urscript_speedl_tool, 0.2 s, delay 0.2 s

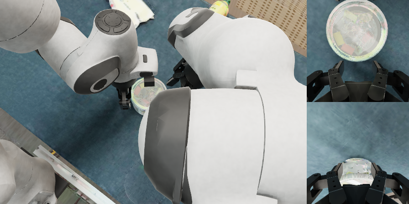R 56 853 416, -51 86 -5, 8 0 -100, 56. L -77 843 405, 0 100 0, 6 0 -100, 56. Camera 902, 0 91 41, 100 0 0

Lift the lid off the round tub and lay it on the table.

speedl(in_tool([-0.020, 0.002, 0.011, 0.00, 0.00, 0.00]), a=5) # right
rq_move(87) # right
speedl(in_tool([0.023, 0.000, -0.002, 0.00, 0.00, 0.00]), a=5) # left
rq_move(88) # left
